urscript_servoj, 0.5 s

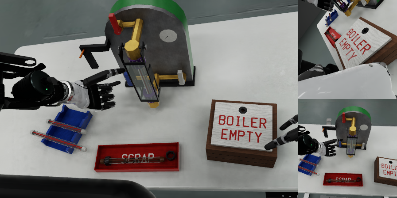R joints 102 -77 -48 105 -20 12 -16, 300 -318 103, 9 86 -50, 67 -42 -61, 86, tips -42 99 192, -36 201 198, -49 122 152, -69 128 142, -89 134 133. L joints -102 21 38 -94 -93 20 -15, 463 66 125, 72 -67 -18, 20 45 -87, 75, tips 36 76 197, 39 180 208, 44 111 154, 66 116 149, 87 119 142. Camera 6 -209 714, 53 25 -81, 13 -97 -22
servoj([1.7870, -1.3452, -0.8416, 1.8254, -0.3494, 0.2071, -0.2829]) # right
rq_move(24) # right
set_thumb([-0.042, 0.099, 0.192]) # right
set_index([-0.036, 0.201, 0.198]) # right
set_middle([-0.049, 0.122, 0.152]) # right
set_ring([-0.069, 0.128, 0.142]) # right
set_little([-0.089, 0.134, 0.133]) # right
servoj([-1.7803, 0.3715, 0.6581, -1.6368, -1.6179, 0.3417, -0.2546]) # left
rq_move(70) # left
set_thumb([0.036, 0.076, 0.197]) # left
set_index([0.039, 0.180, 0.208]) # left
set_middle([0.044, 0.111, 0.154]) # left
set_ring([0.066, 0.116, 0.149]) # left
set_little([0.087, 0.119, 0.142]) # left

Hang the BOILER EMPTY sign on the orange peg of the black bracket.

servoj([1.7902, -1.3311, -0.8350, 1.8484, -0.3356, 0.1822, -0.2959]) # right
rq_move(14) # right
set_index([-0.036, 0.200, 0.198]) # right
set_middle([-0.049, 0.122, 0.151]) # right
servoj([-1.7909, 0.4623, 0.6883, -1.7372, -1.5540, 0.2827, -0.2077]) # left
rq_move(114) # left
set_thumb([0.036, 0.080, 0.198]) # left
set_index([0.040, 0.176, 0.209]) # left
